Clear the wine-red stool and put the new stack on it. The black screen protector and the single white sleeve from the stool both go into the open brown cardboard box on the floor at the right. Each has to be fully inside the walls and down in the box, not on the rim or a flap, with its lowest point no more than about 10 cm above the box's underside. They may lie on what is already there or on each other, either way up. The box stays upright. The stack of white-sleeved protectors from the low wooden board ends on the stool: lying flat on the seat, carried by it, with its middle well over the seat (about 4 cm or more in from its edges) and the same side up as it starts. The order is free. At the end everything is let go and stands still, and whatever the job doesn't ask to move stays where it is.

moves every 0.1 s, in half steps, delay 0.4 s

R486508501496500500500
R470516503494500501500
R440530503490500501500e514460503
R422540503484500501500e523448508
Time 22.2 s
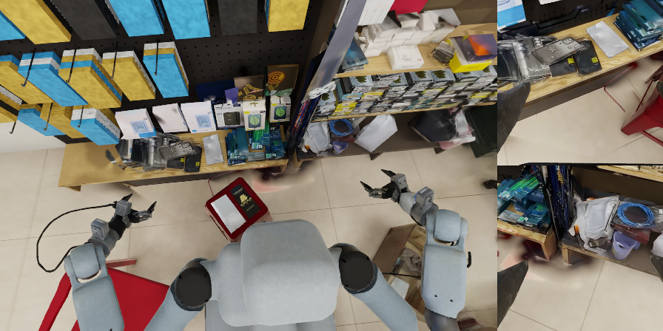C570 R621731325463558572588496548102e631703183 L396733303522560577596503471102e415701162

R402554498480498500500
R396552501482498500500
R388548501482496502500e550436550
R391550497480494502500e560420569
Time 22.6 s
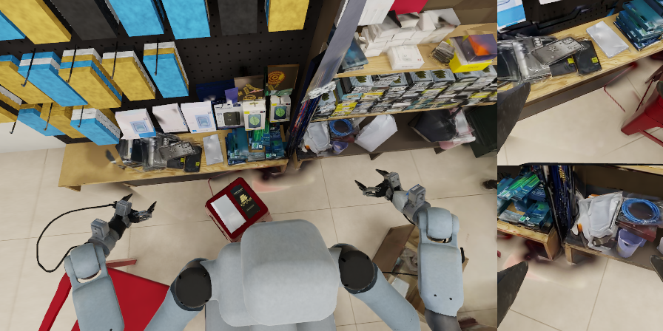C570 R615735326465562570589499546102e633699184 L396733303522560577596503471102e415701162

R395554491480494500500
R397550491482494500500
R393548487482492500500e554468612
R397548487482492498500e549474628
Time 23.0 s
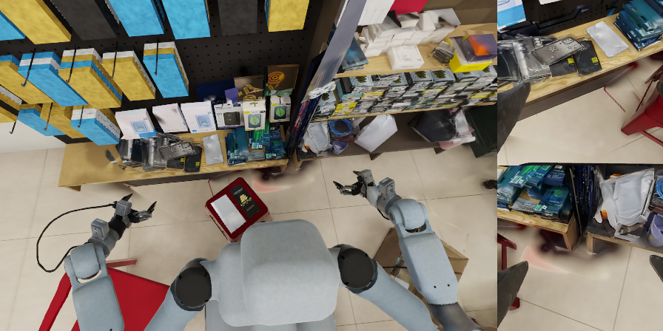C570 R596744327464570562589506545102e641691192 L396733303522560577596503471102e415701162

R398546484482490498500
R398544484482490498500
R398544482482488496494
R398544482481488494494
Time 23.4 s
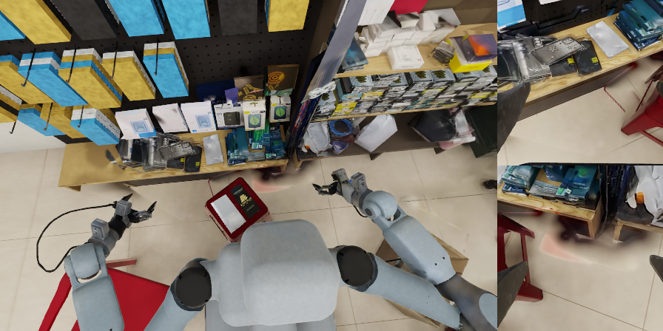C570 R576754327463577552588511546102e652683213 L396733303522560577596503471102e415701162

R404542482483488491483
R408542484483488491486
R408538486483488489490
R413536489485488487500e421480677
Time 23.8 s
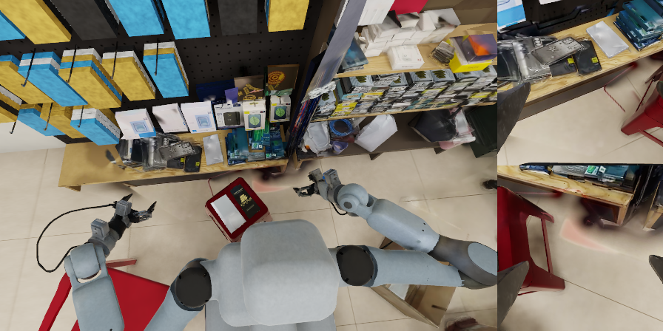C570 R556762324462584539586515549100e656682244 L396733303522560577596503471102e415701162

R411532489487486485500e400470667
R419530493486488481500
R415528491488490481500
R411524493488490481500
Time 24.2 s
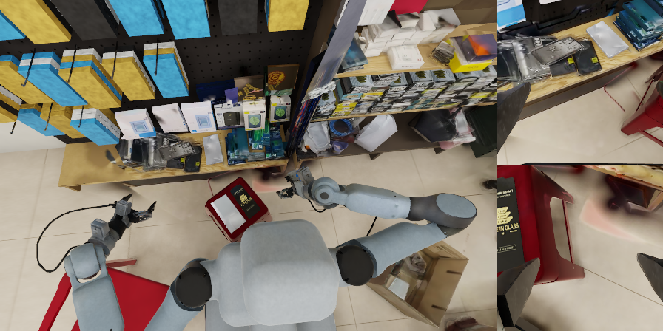C570 R537770320466591525583517554085e648683279 L396733303522560577596503471102e415701162

R409522488488492481500e348480603
R409522492490494479500e341482586
R415524491490498475500
R415526491490502475500
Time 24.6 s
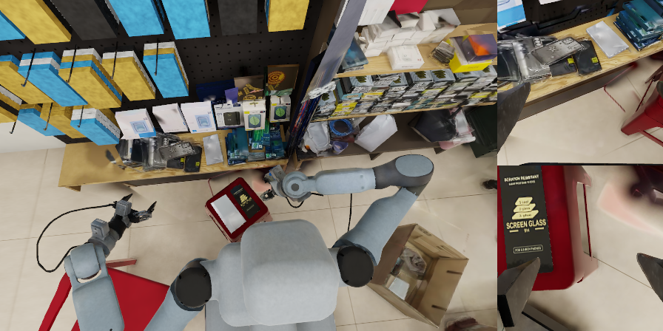C570 R520777317476596512580512559085e624679309 L396733303522560577596503471102e415701162

R427536494493502483500
R446548497495502488500e411550514
R476550498497502492500e454554506
R486544495
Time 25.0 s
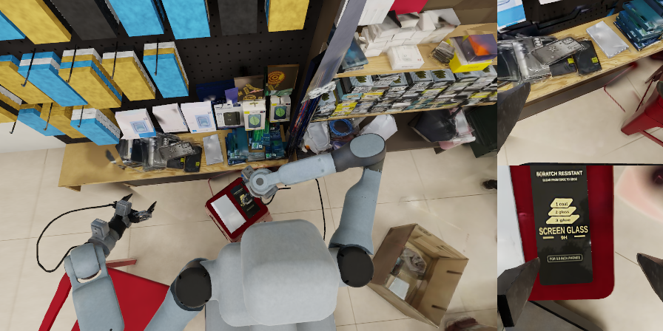C570 R502781312492600502579505561085e594677325 L396733303522560577596503471102e415701162

R496524500
R500510498
hold
hold
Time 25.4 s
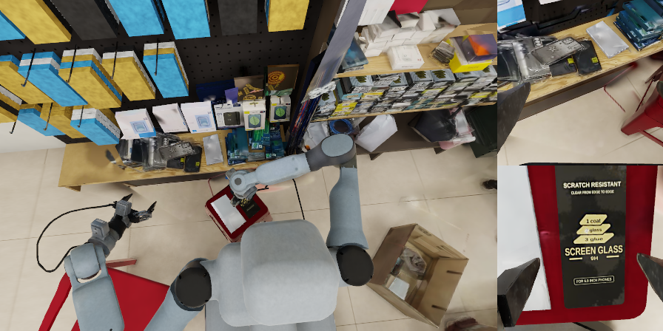C570 R493790311500600499580501560085e577684329 L396733303522560577596503471102e415701162

R504512504
R511522509
R511526507
R508522505
R504514500
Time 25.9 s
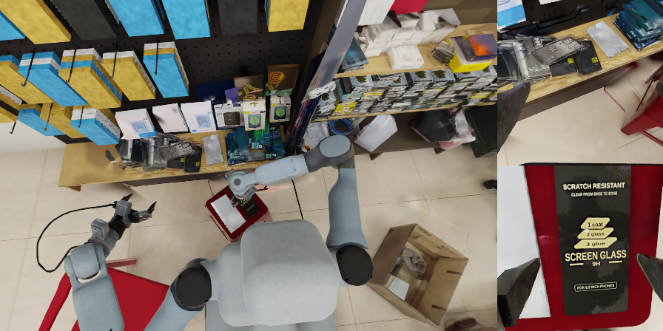C570 R493792311500600499580501560085e576686329 L396733303522560577596503471102e415701162

R504506500
hold
hold
hold
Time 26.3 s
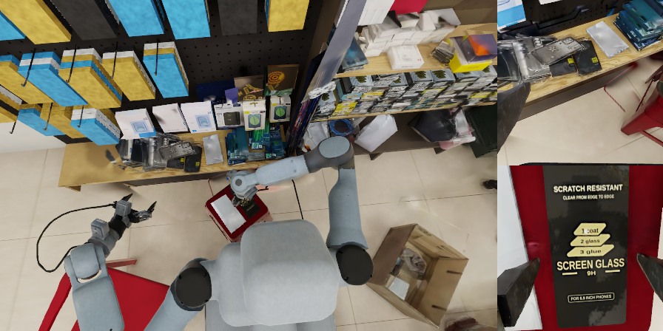C570 R494796312500600499580500560085e577688329 L396733303522560577596503471102e415701162

R502504502
R504506502
R504508502
R502508500
R500506500
R500506500
R500506500
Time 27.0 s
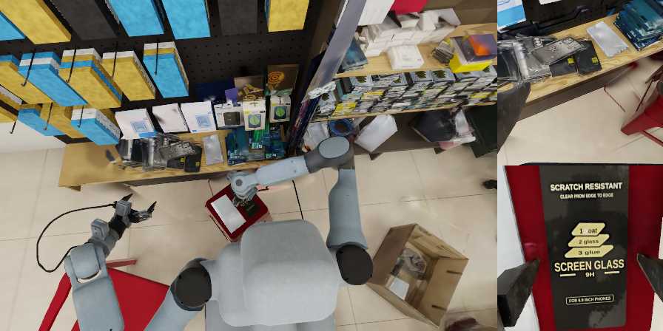C570 R494797313500600499580500560085e577689329 L396733303522560577596503471102e415701162

R500508500
R498508500
R500500500
hold
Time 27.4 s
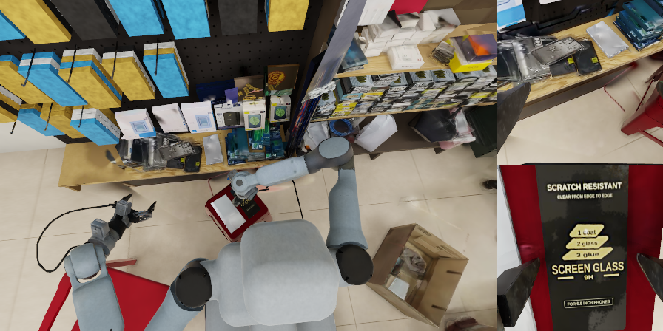C570 R494798313500600499580500560085e577689329 L396733303522560577596503471102e415701162

R500498500
R500496500
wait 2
R500498500500500500492
R500498500500500500492
R500496500500500500483
R500496498500500500487
R500498498500500500481
R500500498500500500487
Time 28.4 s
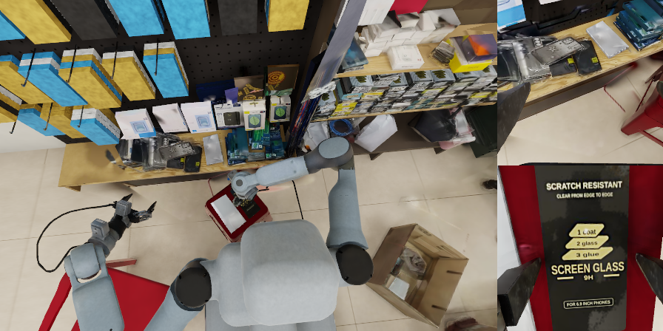C570 R495798313500600499580500560081e577689329 L396733303522560577596503471102e415701162

R498500498500500500487
R498500498500500500487
hold
hold
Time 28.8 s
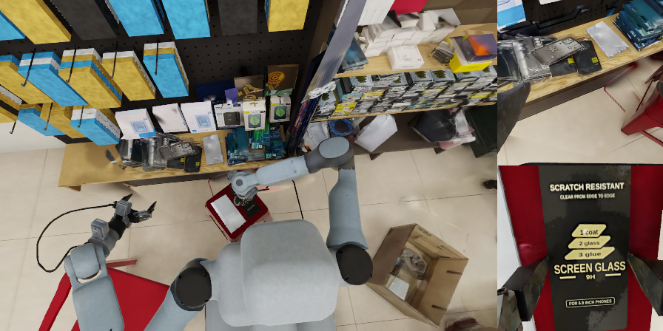C570 R495798313500600499580500560070e577689329 L396733303522560577596503471102e415701162

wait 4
R500480500
R500462500
R506428505
R517406509
R558430519504516504490
R596464524504534506490
R630492521502540504490
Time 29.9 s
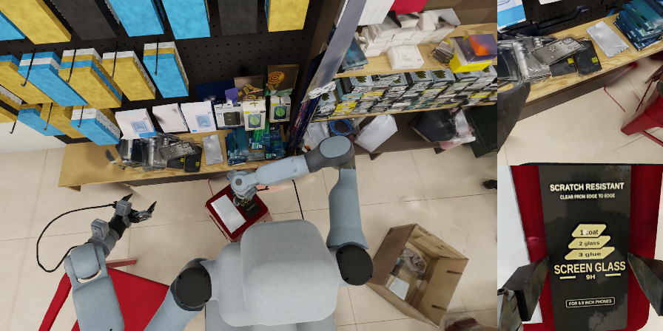C570 R495792312501600498580500560070e579686328 L396733303522560577596503471102e415701162

R634502517502538504490
R637506511500540502490
R635504507500542502490
R633502505502544500490
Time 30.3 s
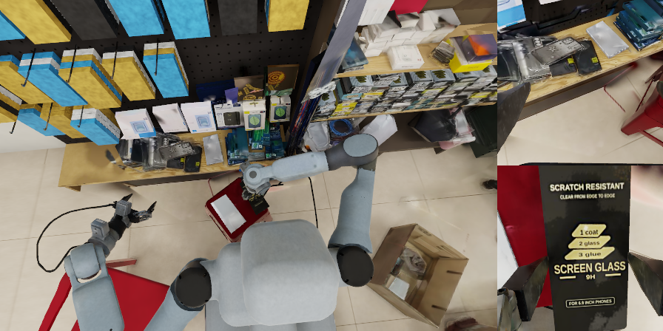C570 R508781316498600501589501546070e596679325 L396733303522560577596503471102e415701162

R635502501500544500490
R634500495500546500490
R636500493500548498490
R633500483500548498490
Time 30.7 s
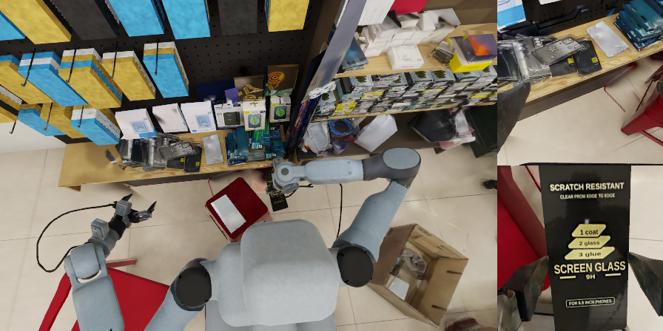C570 R535782319497600503598502518070e623679310 L396733303522560577596503471102e415701162

R633500481500548498490
R632500473498550498490
R630500471498552498490
R627502463498552498490
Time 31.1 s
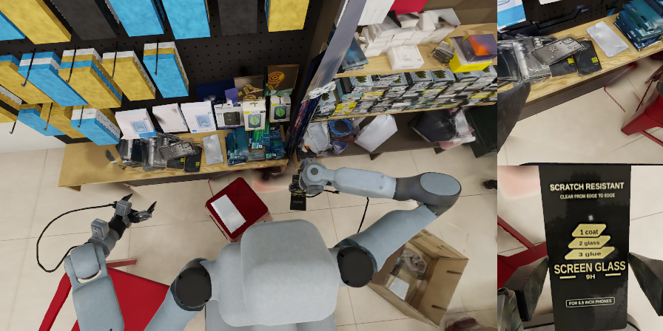C570 R563782319499600504599502485070e644679287 L396733303522560577596503471102e415701162

R625502459498552498490
R624502451498552498490
R624502449498554500490
R620502444498554500490
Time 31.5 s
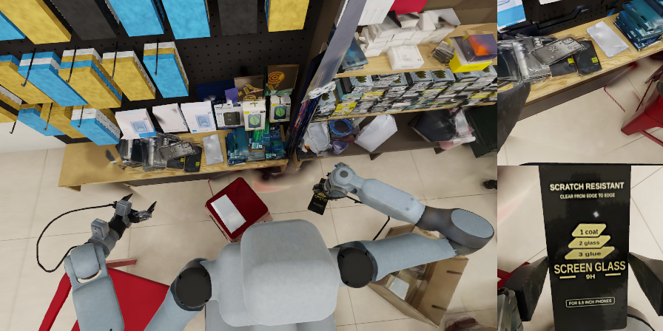C570 R589782314502600502587500451070e655681258 L396733303522560577596503471102e415701162

R619504440498552498490
R617504432500552498490
R614506426500554500490
R612506420500554500490e458490401
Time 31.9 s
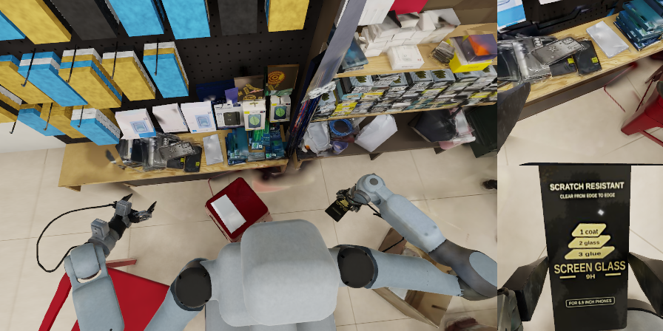C570 R614783303503600499564498423070e656684229 L396733303522560577596503471102e415701162

R612506418500552500490e457486413
R611504412500552498490
R609504409502552498490
R603504407504552498490
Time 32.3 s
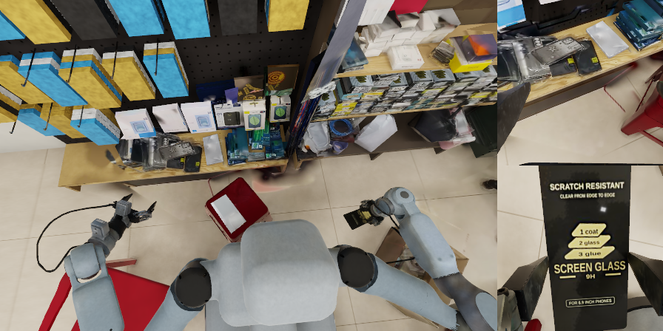C570 R636784290502600498532497405070e649686205 L396733303522560577596503471102e415701162

R602504403504552498490
R600504401504552498490
R598502403506552498490
R585500415508546495490
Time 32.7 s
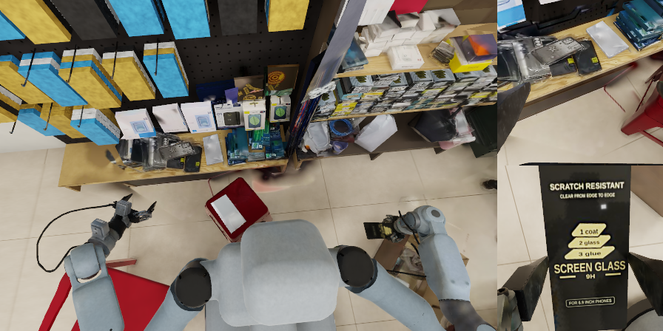C570 R657785273502600498497498400070e639685189 L396733303522560577596503471102e415701162

R574500426508540495490
R552500447506528498490e468536481
R535500465504520498490e477538488
R515500489504508498490
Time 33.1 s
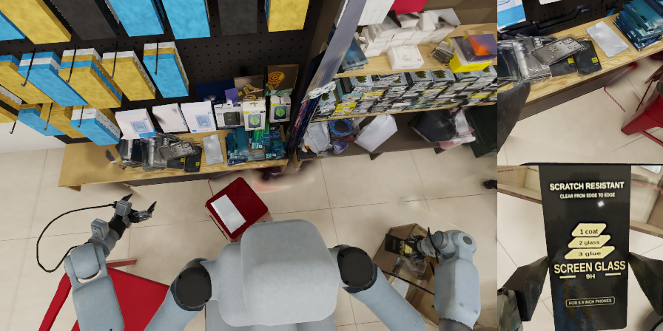C570 R676785254504600500463501407070e629689178 L396733303522560577596503471102e415701162

R506500496
hold
hold
hold
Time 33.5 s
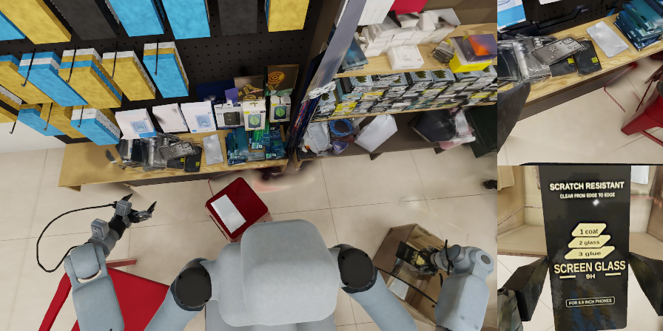C570 R685785245506600502447505415070e624695174 L396733303522560577596503471102e415701162

R515502491500502500490
R531506483500504500490
R560510469502508500490
R577512461502512500490e511530517
R586540453500514500490e516548525
R585566457502514500490
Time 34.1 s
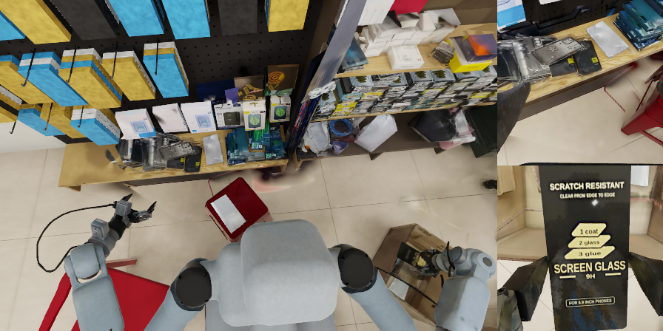C570 R687785243506600503446505416070e624696174 L396733303522560577596503471102e415701162

R548602470500510502490
R516622481498506504490
R493634493e495582535
R494632495e491590539
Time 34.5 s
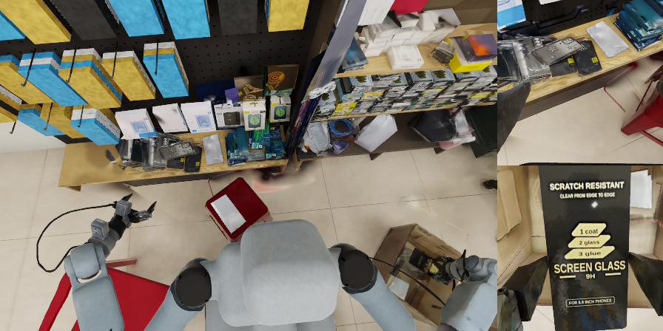C570 R702790236507600503441507420070e626702178 L396733303522560577596503471102e415701162

R488634503500502504490
R490632499
R492626495498502504490
R491620493e507556558
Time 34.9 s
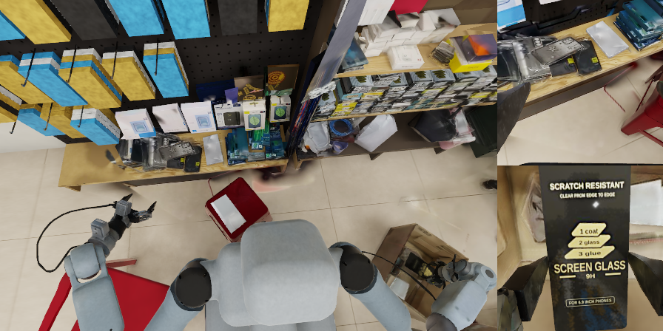C570 R707814232507600502438506421070e628713185 L396733303522560577596503471102e415701162

R494594495498502504490
R494572499
R500546500
R498536498
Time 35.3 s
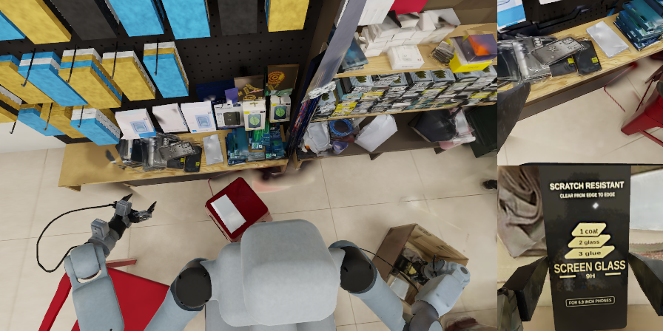C570 R706839232505600502438505422070e628725193 L396733303522560577596503471102e415701162

R500518498500500500532
R500506500500500500532
R502500500498498500527
R500500498498498500510e508492503
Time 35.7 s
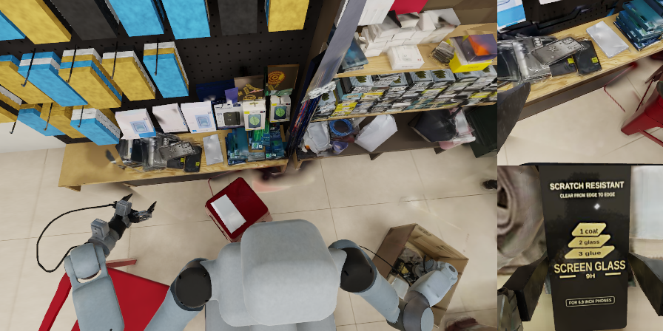C570 R705852231504600502437504422070e629731201 L396733303522560577596503471102e415701162

hold
R502500496
hold
hold
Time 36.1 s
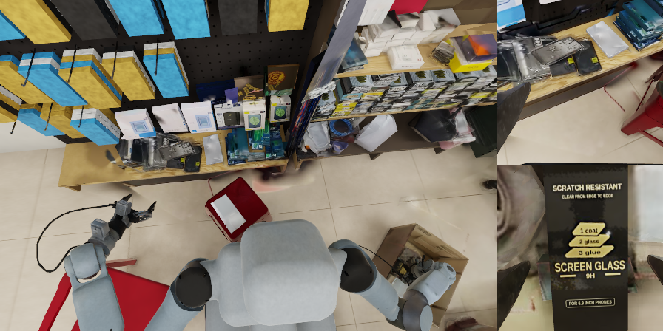C570 R705854231504600502437504422100e629732202 L396733303522560577596503471102e415701162

hold
hold
hold
hold
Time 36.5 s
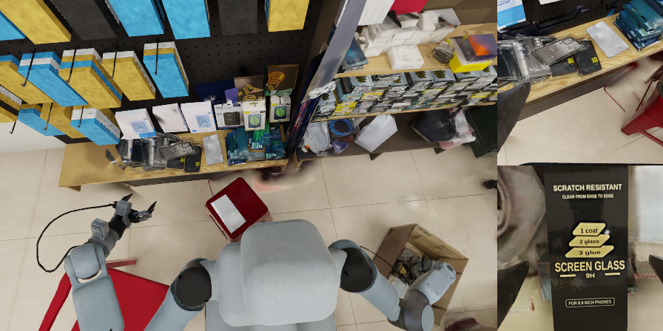C570 R705854231504600501438503422101e630731202 L396733303522560577596503471102e415701162

hold
R500482500
R500462500
R502424504
R502398504502500498500
R506368505
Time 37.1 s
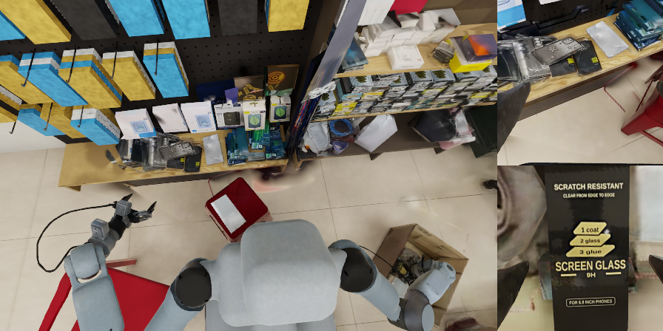C570 R705853231504600501438503422101e630731201 L396733303522560577596503471102e415701162

R504354506504498496500
R509348507504496496500e480458450
R506348505e483464459
R502350518504498496500
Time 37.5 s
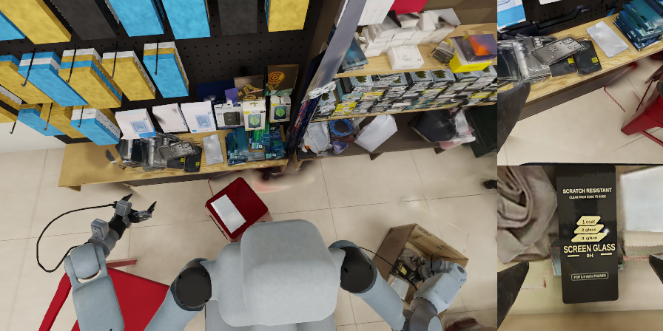C570 R705837231504600501437503423101e629724194 L396733303522560577596503471102e415701162

R496350522503498494500
R462392549496478498500
R436428574486460501500
R410466602484452503500e537442513
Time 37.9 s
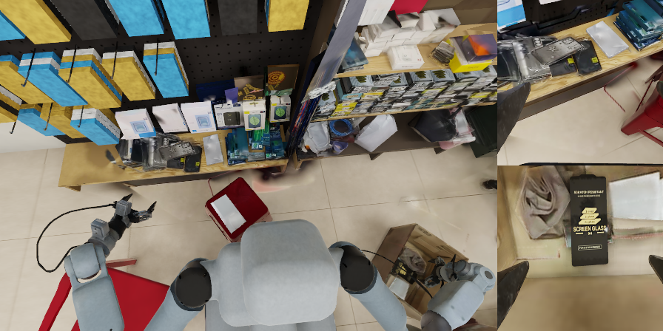C570 R705808232505600503438505422101e627715184 L396733303522560577596503471102e415701162

R399486609486450503500e546436522
R390498602486450503500
R390496602488450503500
R388494602490450503500e553452552
